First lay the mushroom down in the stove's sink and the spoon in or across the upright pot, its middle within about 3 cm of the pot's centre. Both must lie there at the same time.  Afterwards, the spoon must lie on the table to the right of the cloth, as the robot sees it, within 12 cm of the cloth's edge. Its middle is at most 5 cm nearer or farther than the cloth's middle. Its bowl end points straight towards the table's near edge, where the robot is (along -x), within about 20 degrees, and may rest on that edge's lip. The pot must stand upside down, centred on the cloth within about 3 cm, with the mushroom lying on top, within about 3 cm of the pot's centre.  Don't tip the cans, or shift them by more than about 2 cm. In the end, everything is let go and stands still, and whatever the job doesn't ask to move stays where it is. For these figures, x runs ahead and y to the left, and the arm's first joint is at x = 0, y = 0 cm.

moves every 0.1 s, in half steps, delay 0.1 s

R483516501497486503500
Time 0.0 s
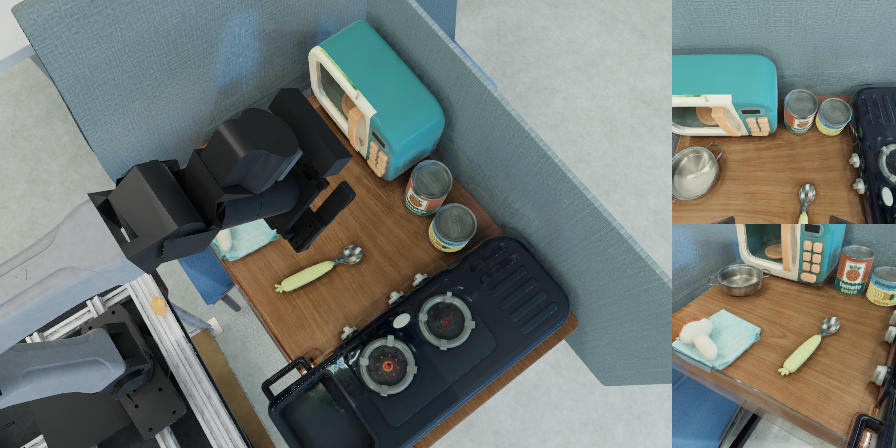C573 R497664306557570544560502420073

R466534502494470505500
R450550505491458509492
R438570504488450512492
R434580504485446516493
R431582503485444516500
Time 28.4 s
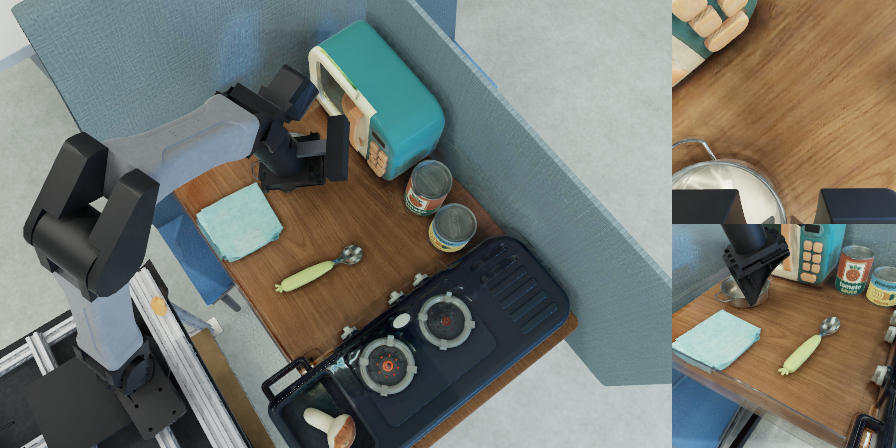C573 R483719328531595497497498400033

R507494510
R509494511
R509494511
R508494512
R508494512
R508472512
R507452510
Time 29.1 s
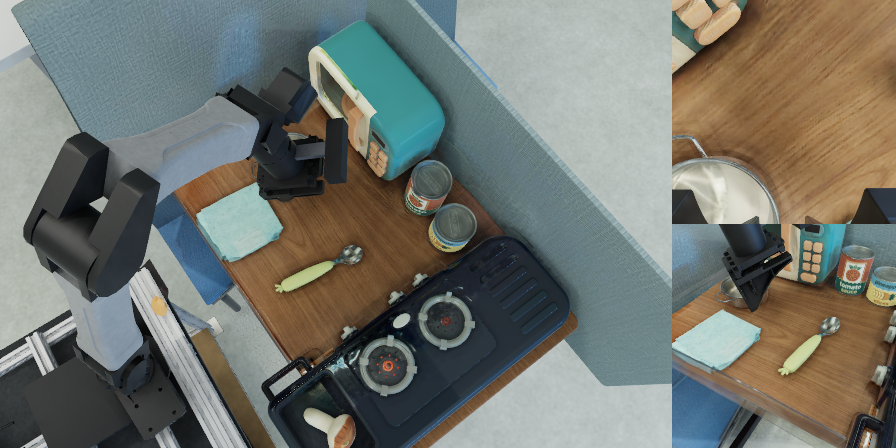C573 R483719328531595497497498400035

R506436508
R505426506505500498500
R512420492509494500500
R517416479511486504500
R523422454509476511504
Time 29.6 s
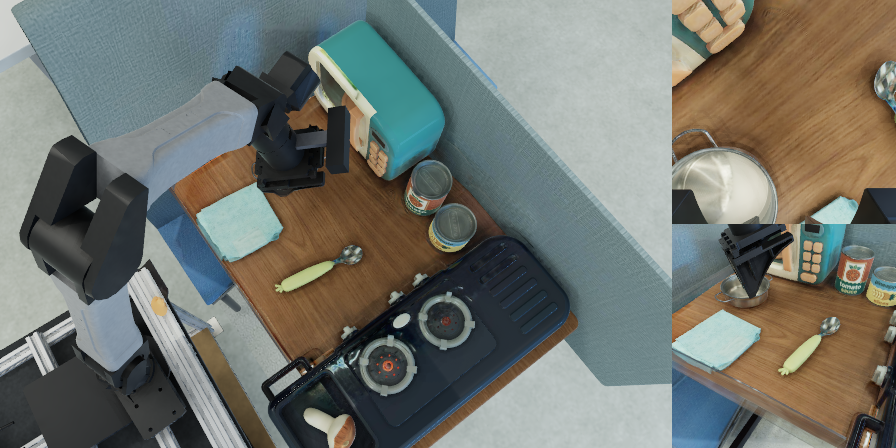C573 R483710327528596495498495400035

R525434440508466518500
R515452456508470514500
R512464455507464516505
R510470445507460521505
R518476428506458522506
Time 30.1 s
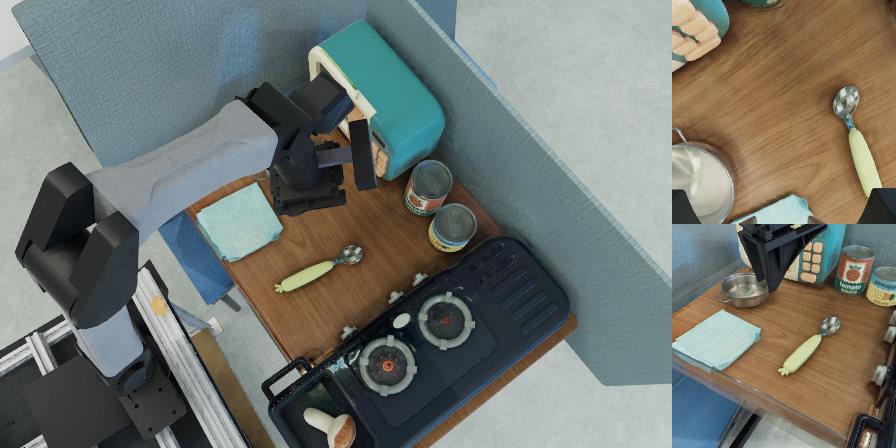C573 R487703316517599498512496401040

R523480430506460517500
R517484442505462515500
R509484467506470508500
R510490473505474506500
R510494473503478507500
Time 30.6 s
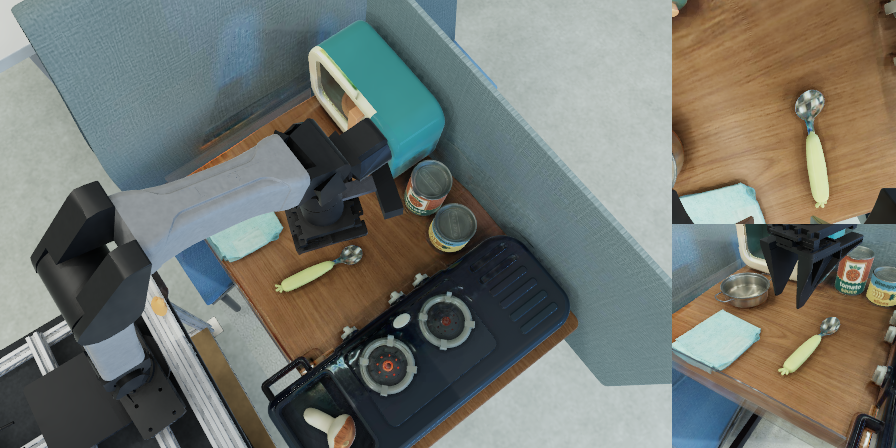C573 R490703303505600499530498405044

R511496471503480507500
R510500473502484505500
R505502478501486506500
R503504479499488507500
R504506480499490507500
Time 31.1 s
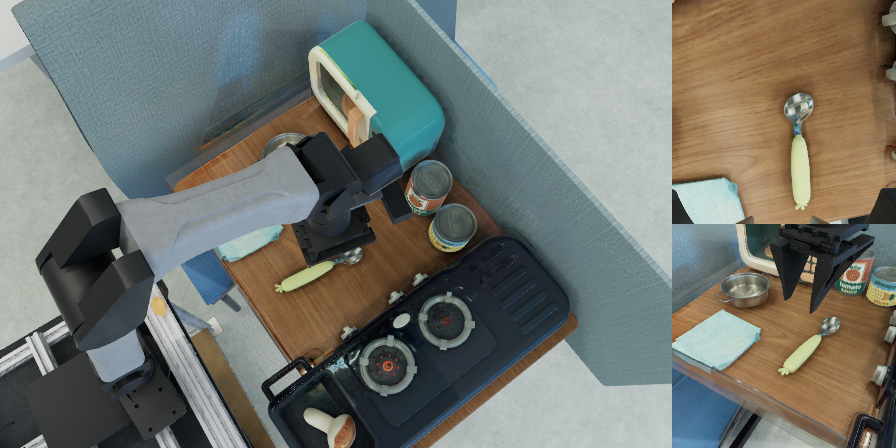C573 R492703298502600500539499408044

R507504481501490506500
R507502481501490506500
R505500487502492504500
R504500494503496503500
hold
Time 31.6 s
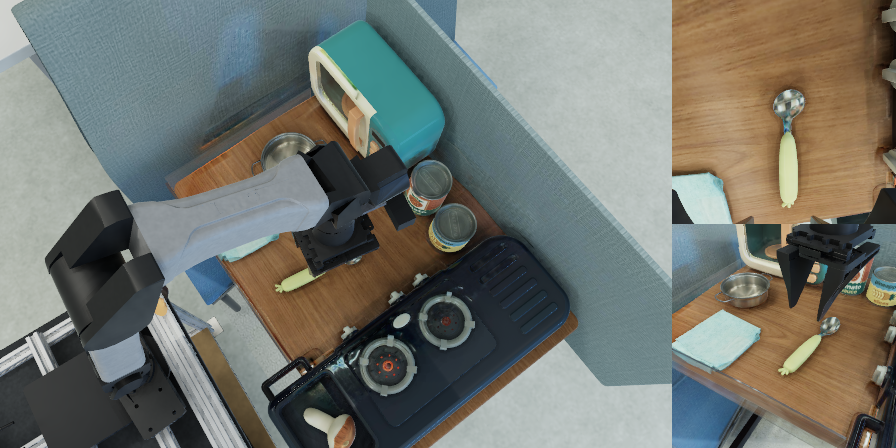C573 R493704295499600499543499410044

hold
hold
hold
hold
hold
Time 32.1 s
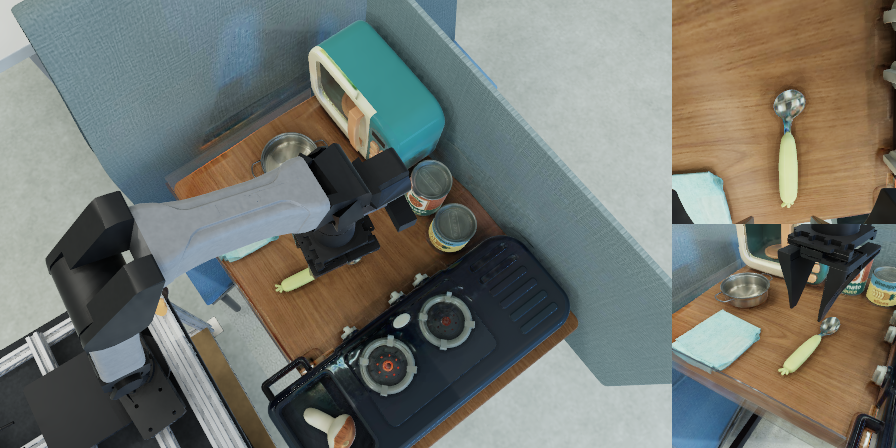C573 R493704295498600500544501410044

hold
hold
hold
R505530498
R508554498
R504558494496498502500
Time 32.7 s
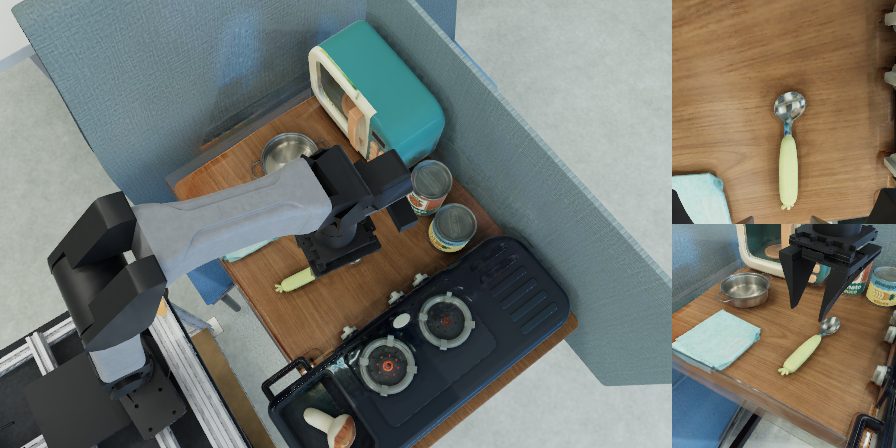C573 R496706296500600502544502410044

R485562487494498507500
R485558487496498506500
R488554488495498504500
R485546487496500506500
R483540488496500506500
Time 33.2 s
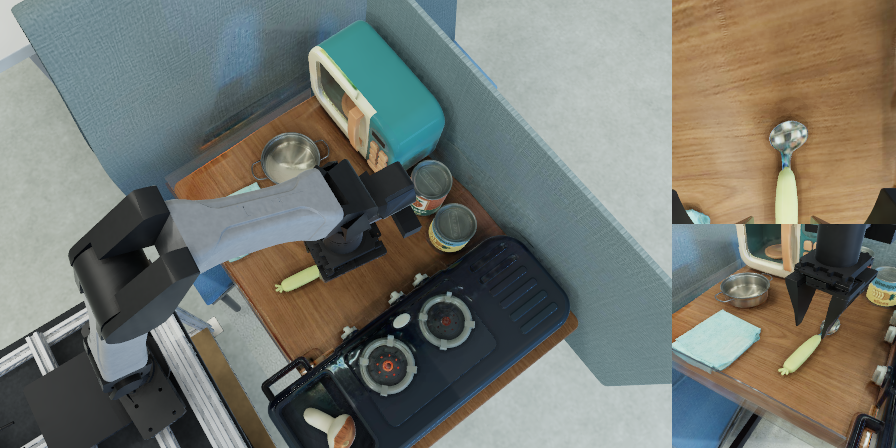C573 R496715296499600501545501411044

R483534488495500504500
R482532490495500504500
R482532489495500504500
R482534489495500504500
R482534489495500504500
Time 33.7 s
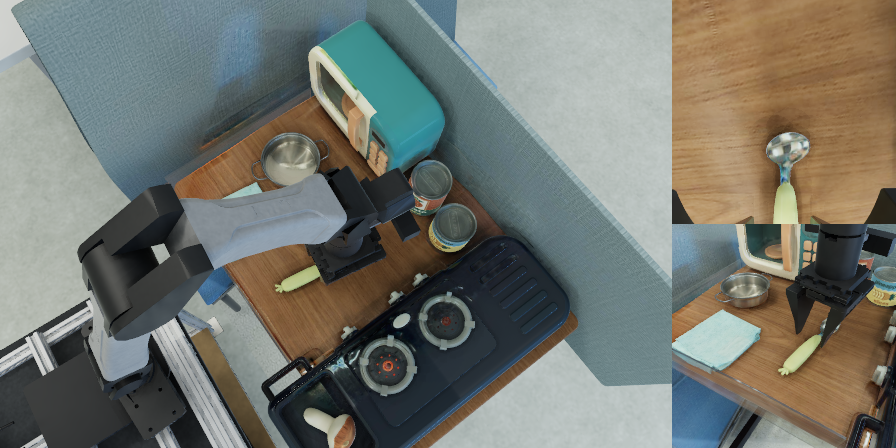C573 R496719296499600501544502410044

R482528489495500504500
R482520489495500504500
R484516490
R484514490
R484514490
R484514490
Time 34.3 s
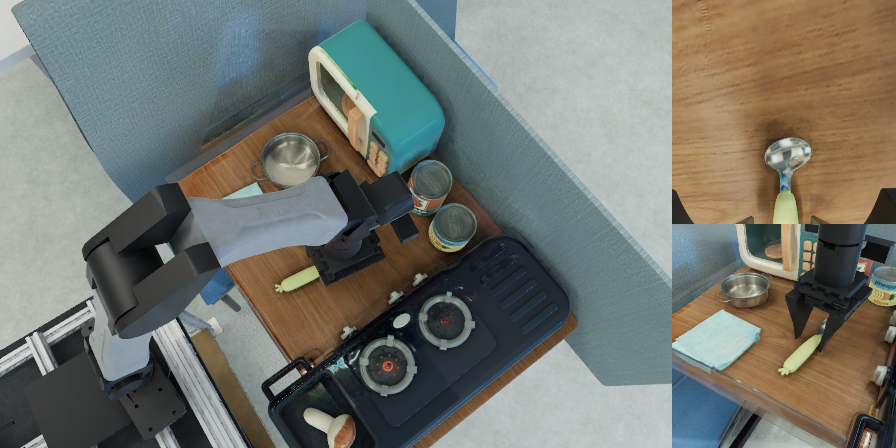C573 R496721295499600501544501410044

R487512491
R493506494
R497502497
hold
hold
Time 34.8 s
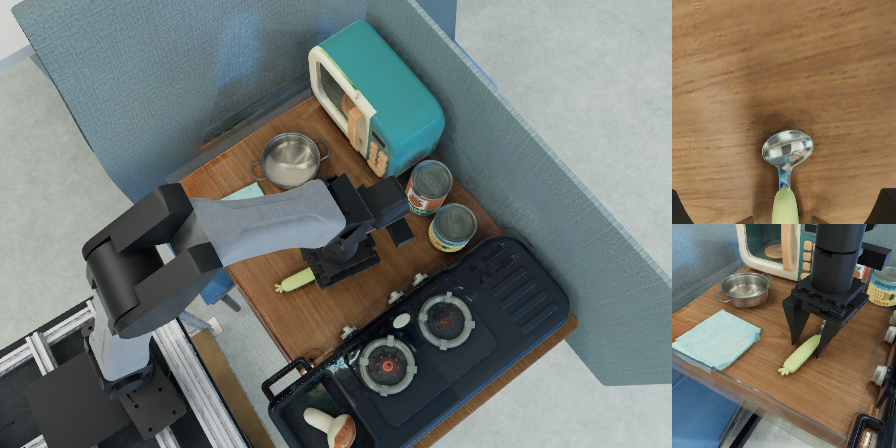C573 R494722294497600500544501410044

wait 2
R501500502500500500460
R501500502500500500460
R501500502500500500471
R501500502500500500483
R501500502500500500483
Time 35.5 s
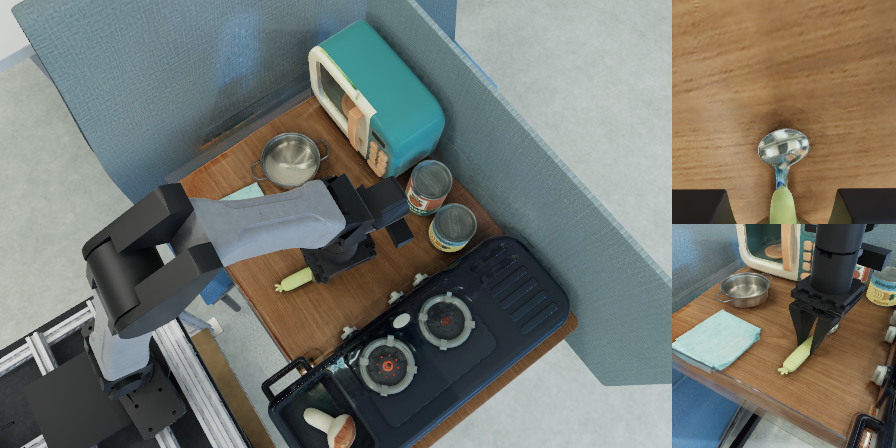C573 R494722294497600500544501410018

R501500502500500500483
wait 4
R501452506
R497404512
R503394536504514494490
R515402561508528483490
R508424575508542483490
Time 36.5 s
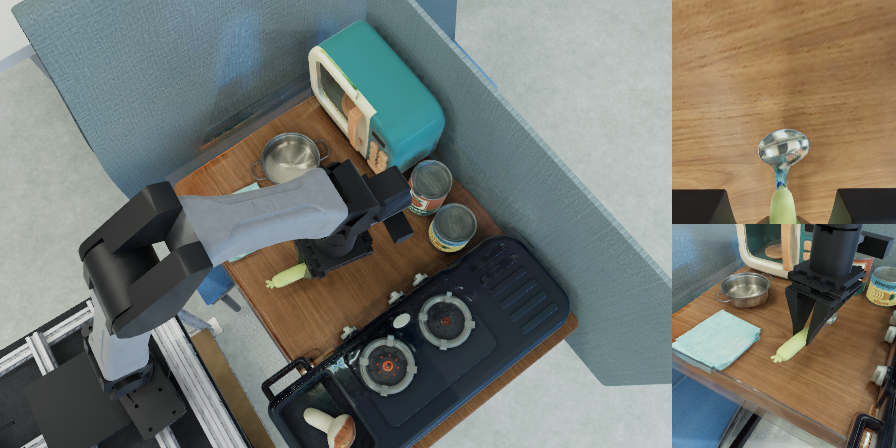C573 R492714295491600497542501409018

R498442578505552487490
R493456585506558489490
R492464587505562491490
R488472589504564494490
R488480589502564495490
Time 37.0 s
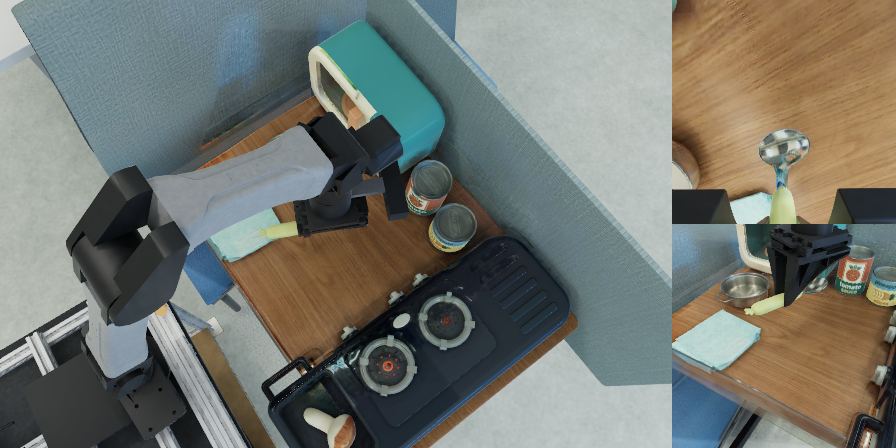C573 R490706311497600500511500401018

R486484590503564497490
R486484590503564497490
R486484590503566497490
R486484590503566497490
R488486589503566497490
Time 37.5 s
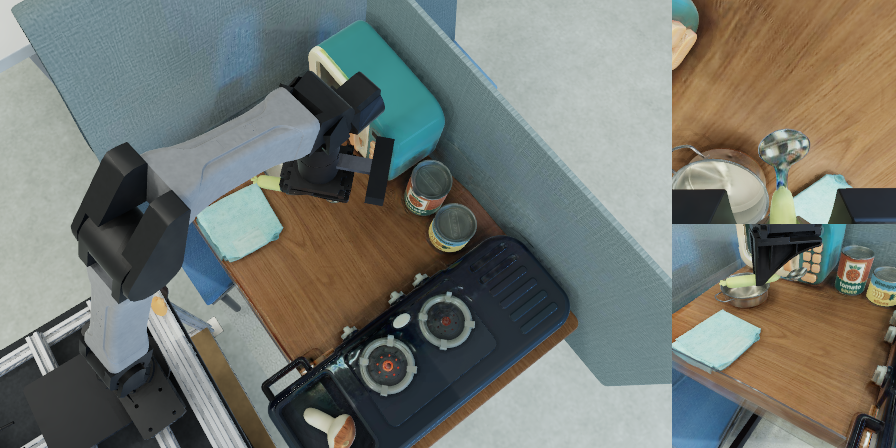C573 R485706326497600500478499402018

R489488586503564497490
R495488562503548497490
R495496553501546497490
R497504547502544499490
R499504542503536497490
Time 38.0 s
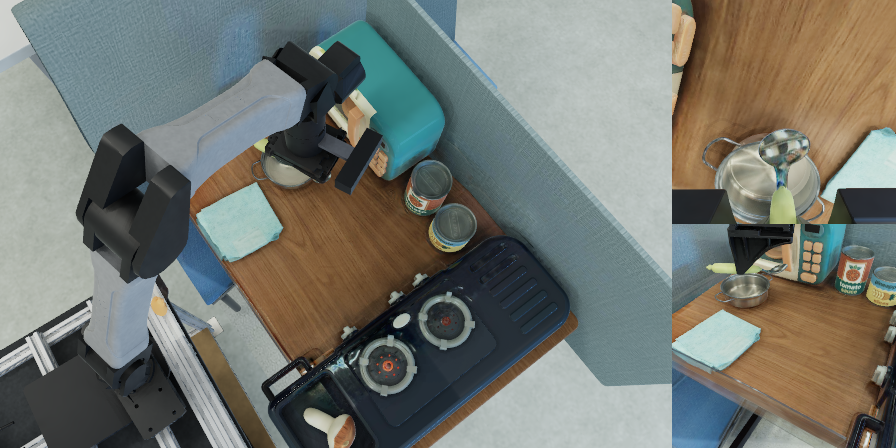C573 R482707338498600500449499414018

R499508531504524498490
R503510525505514496490
R504514518504508498490
R496518511
R494520505
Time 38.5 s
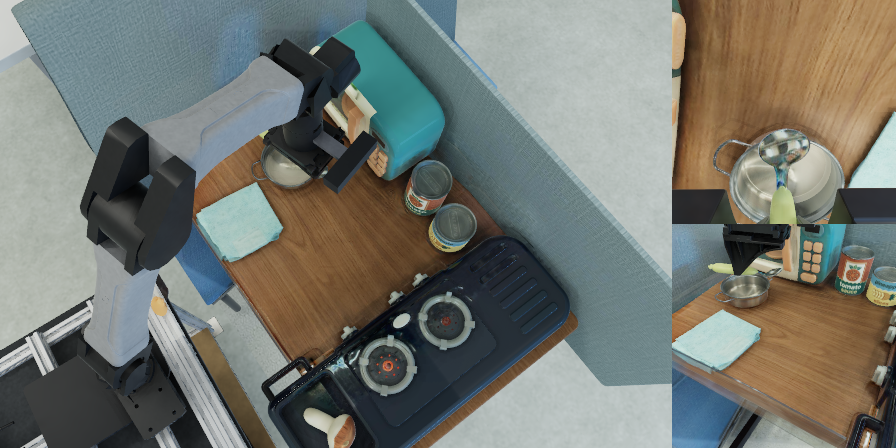C573 R483710343499600501439500421018

R491518504
R490520502
R490522502
R489516501
R488510499
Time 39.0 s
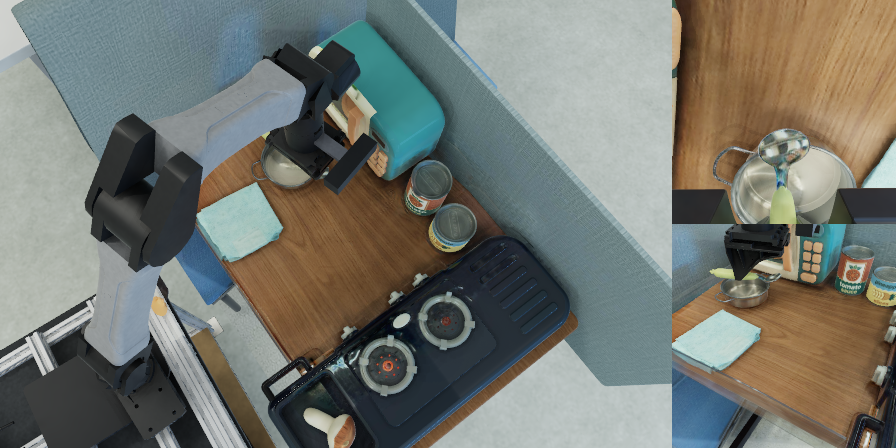C573 R483713344499600501438501421018

R491504500
R491502500
R491502500
R494502501
hold
hold
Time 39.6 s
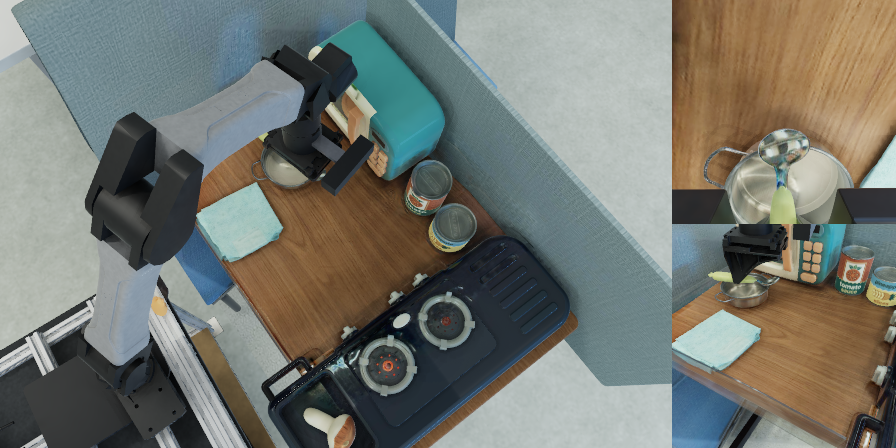C573 R482714344499600500438499421018

hold
R500498500500500500528
R500498500500500500528
R500498500500500500525
hold
hold
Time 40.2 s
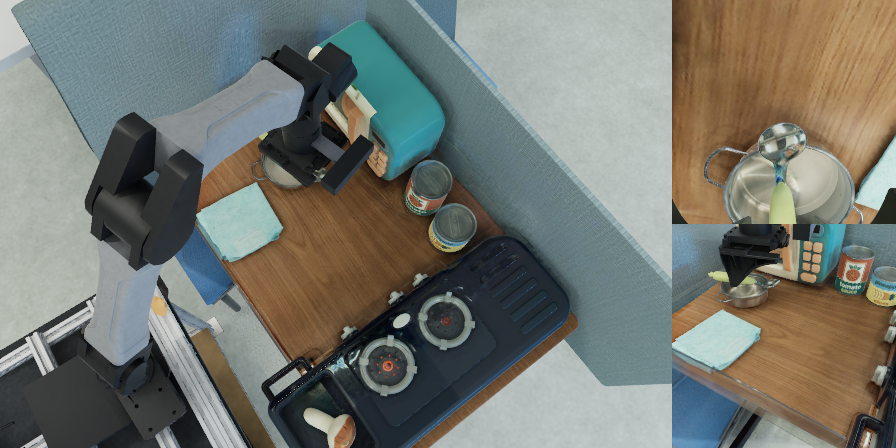C573 R482714344499600500438499422046

hold
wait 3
R500458500
R500418500
R489412496505488496500
R485424500513478490500
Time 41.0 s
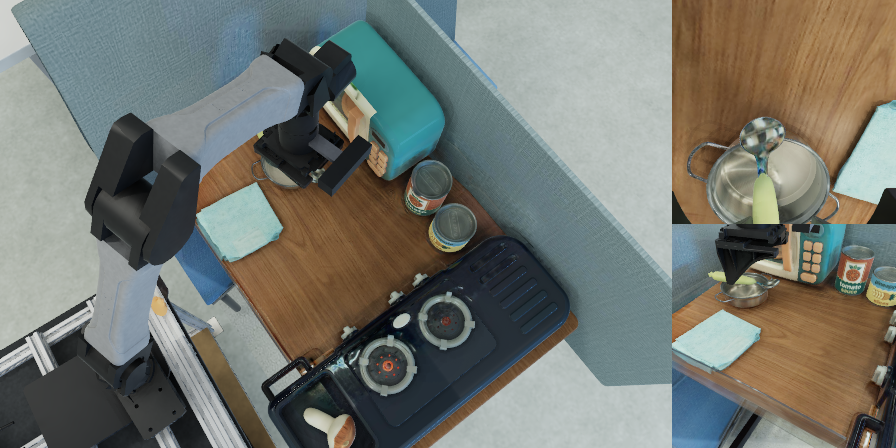C573 R480709342496600496438494422045

R473438488510470493500
R472454482506474495500
R484470485505436498500
R492480488504396498500
R498480496505362498500
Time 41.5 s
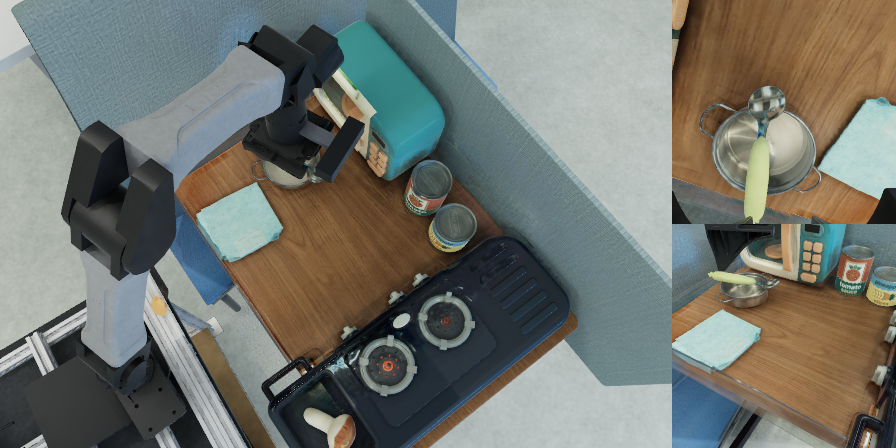C573 R475702340497600498462497408045

R504488505505344498500
R504496500504338498500
R506498495502334499500
R511494495502334499500
R514492498504332500500
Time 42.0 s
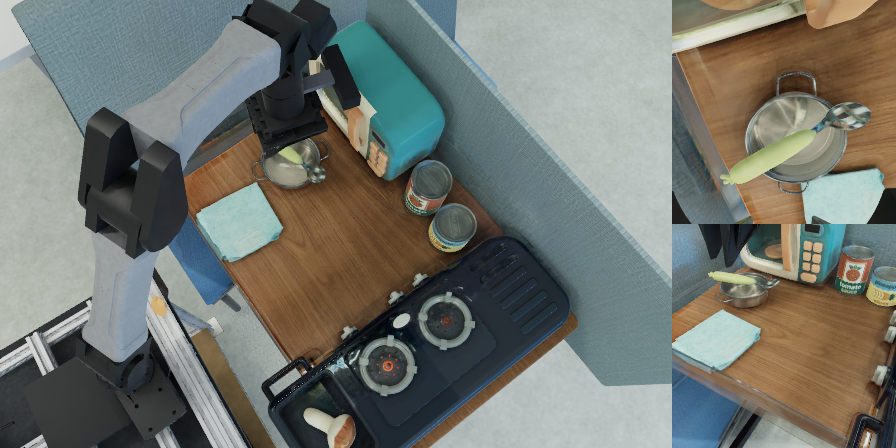C573 R474702341497600498545500411045

R515494500504332500500
R518494501504332498500
R517496503502332499500
R515496500500332500500
R515494500502334499500
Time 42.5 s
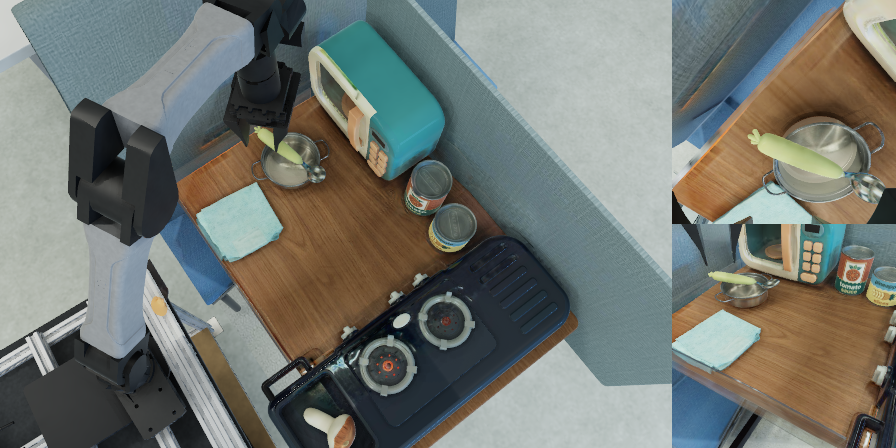C573 R473703341497600496600503492045

R516482501506334499500
R526470514510372498500
R533466524510412498500
R534474526508446498500
R531476525508466498500
